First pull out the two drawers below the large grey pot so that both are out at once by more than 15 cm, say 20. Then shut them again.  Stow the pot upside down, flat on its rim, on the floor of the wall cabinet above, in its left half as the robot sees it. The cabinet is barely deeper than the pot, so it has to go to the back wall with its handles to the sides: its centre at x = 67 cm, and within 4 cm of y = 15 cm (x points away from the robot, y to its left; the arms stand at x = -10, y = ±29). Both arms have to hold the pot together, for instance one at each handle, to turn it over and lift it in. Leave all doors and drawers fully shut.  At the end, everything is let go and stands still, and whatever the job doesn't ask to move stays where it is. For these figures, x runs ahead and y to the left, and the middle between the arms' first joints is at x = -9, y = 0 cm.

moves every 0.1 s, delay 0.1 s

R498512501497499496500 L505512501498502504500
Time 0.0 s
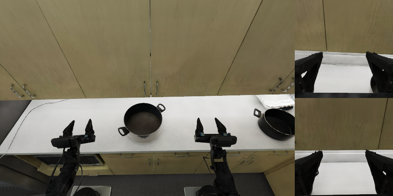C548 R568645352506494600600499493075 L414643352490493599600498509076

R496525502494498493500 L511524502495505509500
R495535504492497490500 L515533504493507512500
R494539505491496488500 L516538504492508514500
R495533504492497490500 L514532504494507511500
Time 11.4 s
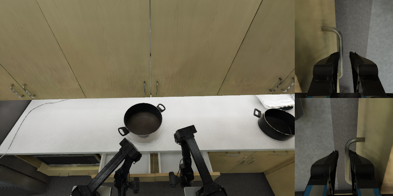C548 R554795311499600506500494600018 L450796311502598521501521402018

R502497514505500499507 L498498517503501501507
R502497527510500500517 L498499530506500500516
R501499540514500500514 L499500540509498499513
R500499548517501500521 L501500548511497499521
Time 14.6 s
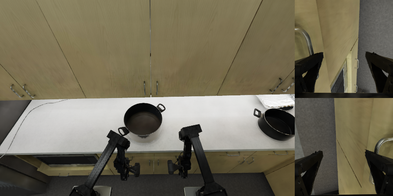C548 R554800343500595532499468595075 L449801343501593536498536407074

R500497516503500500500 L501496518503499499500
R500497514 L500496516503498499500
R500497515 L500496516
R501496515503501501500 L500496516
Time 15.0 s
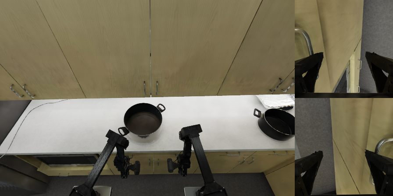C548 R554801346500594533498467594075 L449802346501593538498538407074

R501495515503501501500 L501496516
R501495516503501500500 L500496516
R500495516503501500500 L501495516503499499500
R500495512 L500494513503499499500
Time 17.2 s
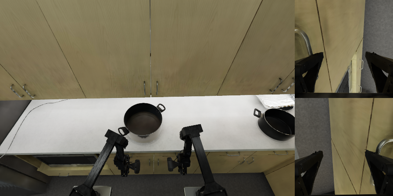C548 R555801348499594533498467594074 L449802349500593538497538407074

R500494512503502501500 L501494512503498499500
R500494511503502500500 L501494512503498499500
R500494512503502500500 L501494513503497498500
R499494511503501501500 L501494513503498498500
R500494511503501501500 L501494511503498499500
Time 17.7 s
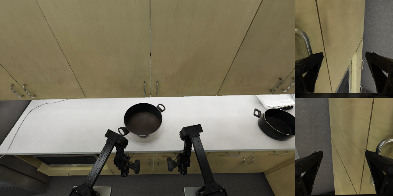C548 R555801348500594533498467594074 L449802349500593538497538407074

R499494511503501501500 L501494512503498499500
R499494511503501500500 L502494513503498498500
R500494512503502501500 L501494512503498498500
R499482500503501501500 L501482501503498498500
R499470489503502501500 L501470489503498499500
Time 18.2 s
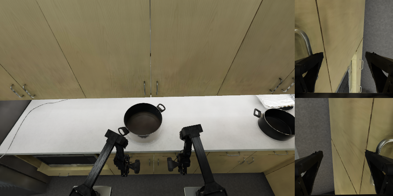C548 R555801348499594534498466594074 L449802348500592538497538408074

R496455482505503502500 L501455483504497497500
R493448479506505503500 L502447480505496495500
R487442490510508507488 L498442489509492492488
R485440498512510509488 L495439499511489490488
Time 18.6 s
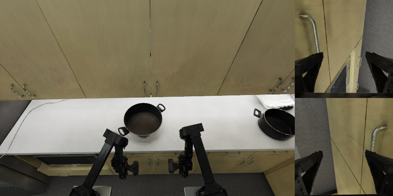C548 R554788342499592539504461592073 L447789342501591542504542409072

R483438505514512510483 L491438505513488489484
R482438507515513511489 L489438507513487488490
R482439507515513511485 L488439509513486488486
R483441506514512511490 L488440509513486488490
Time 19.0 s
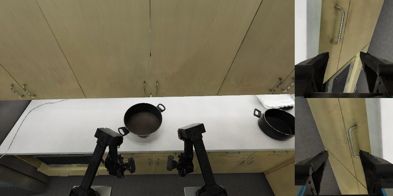C548 R548768344495584554524448582052 L445769343506583555522553418052

R487452504511510508491 L490451506511489491490
R490462503509508506495 L492462505508492493495
R495478500505505504500 L494478501504495495500
R498487500503502502500 L496488501502497497500
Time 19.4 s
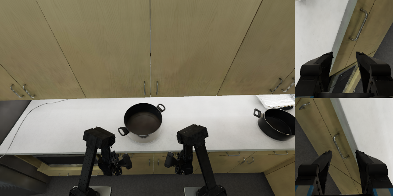C548 R544754346494576565537441572041 L442754346507576565536559428040

R500493499 L497494500
R500494499 L499495500
R499494499 L499495500
R500495499 L499495500
R499494499 L498495500
R499494499 L498495500
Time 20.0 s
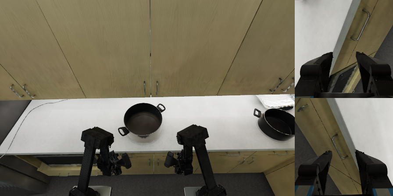C548 R544753346494575566538441571041 L442753346507575566538559429040

R500494499 L498496500
R499495499 L499496500
R499495499 L499497500
R499494499 L499498500
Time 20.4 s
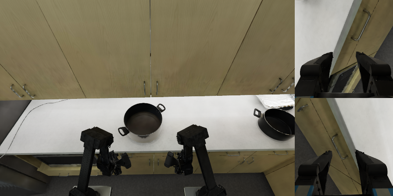C548 R544753346495575566538441571041 L442752346507575566538559429040

R499494500 L500497500
R499494499 L499497500
R499494499 L499497500
R499495499 L499497500
R499495499 L499497500
R499494499 L499497500
R499494499 L499498500
R497482503503502506500 L504485503503497495500
R496469506505503510500 L509472506505496491500
R495455510508505514500 L515458510507495486500
R495449511508506517500 L519451511508495483500
R494445511509506519494 L521447511509495482494
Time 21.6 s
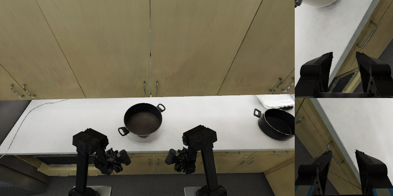C548 R542742349488570571548442566041 L444742349512569571550558435040

R494443512509506519494 L523445512509495482494
R494442513510506519495 L524444512509496481495
R494442513510506519500 L523444513509496481500
R492444516509505519500 L522445517509496481500
